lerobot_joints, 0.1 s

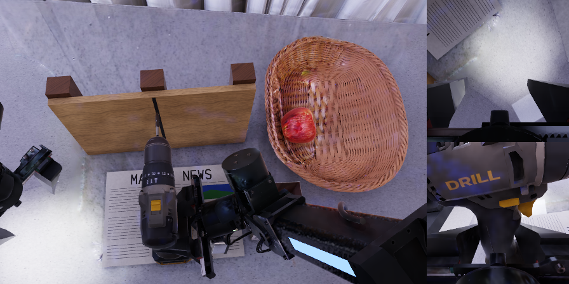R joints 31 116 49 18 -63 150, 247 82 112, -21 92 -33, 96 12 -26, 44. L joints 7 99 69 -64 1 -50, 282 286 140, -7 0 -100, -85 53 6, 83. Camera 143 0 709, 42 -1 -91, -1 -100 1
{"right_j1.pos": 31.0, "right_j2.pos": 115.9, "right_j3.pos": 48.8, "right_j4.pos": 18.2, "right_j5.pos": -62.6, "right_j6.pos": 149.9, "right_grip.pos": 52, "left_j1.pos": 7.0, "left_j2.pos": 98.6, "left_j3.pos": 68.7, "left_j4.pos": -64.2, "left_j5.pos": 0.5, "left_j6.pos": -50.4, "left_grip.pos": 99}

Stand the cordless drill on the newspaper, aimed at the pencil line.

{"right_j1.pos": 30.9, "right_j2.pos": 117.2, "right_j3.pos": 49.3, "right_j4.pos": 19.8, "right_j5.pos": -63.9, "right_j6.pos": 150.2, "right_grip.pos": 0, "left_j1.pos": 7.0, "left_j2.pos": 98.6, "left_j3.pos": 68.7, "left_j4.pos": -64.2, "left_j5.pos": 0.5, "left_j6.pos": -50.4, "left_grip.pos": 100}
